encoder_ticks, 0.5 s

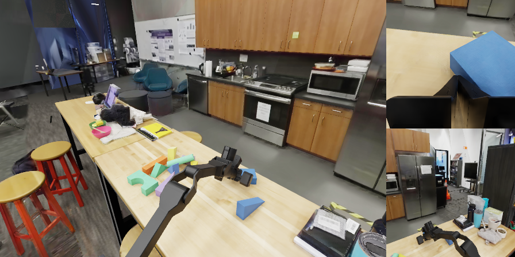R joints -5 155 128 -11 4 3, 689 -68 23, 77 -13 -62, -17 -99 0, 0. Camera -104 -313 665, 77 48 -43, 52 -86 -3
1995,3812,3501,1923,2094,2085,0

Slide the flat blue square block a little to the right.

1985,3740,3453,1899,2086,2076,0
